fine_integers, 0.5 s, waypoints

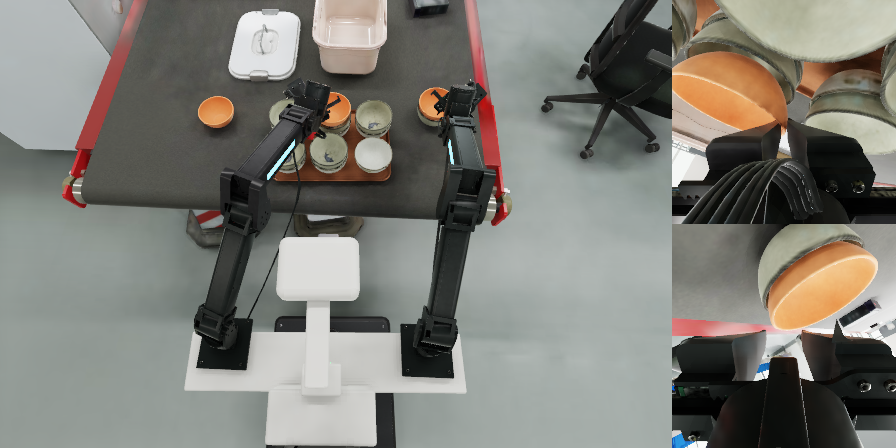R 682 -363 92, 77 -23 -59, 54 73 42, 34. L 629 57 119, 70 4 -71, -37 87 -32, 6. Camera -42 -40 937, 36 2 -93, 4 -100 -1
68181,-36314,9200,8938,20143,1397,3446,62934,5744,11873,-6142,22860,-2012,595

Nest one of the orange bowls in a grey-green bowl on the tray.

68685,-36491,6786,8907,20134,1376,0,62999,5545,9890,-6268,22682,-2417,2440
